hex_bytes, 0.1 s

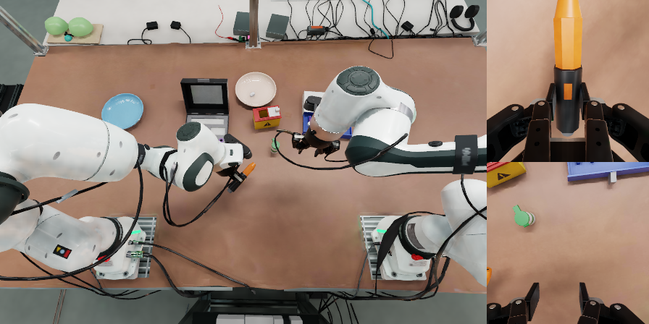R 196 692 271, -1 100 0, 97 1 -23, 50. L -42 840 219, 32 94 -13, 67 -32 -67, 28. Camera 940, -3 95 32, 100 3 0

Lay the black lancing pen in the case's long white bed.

8008008008008008006D883B81A7E878380F673FF3
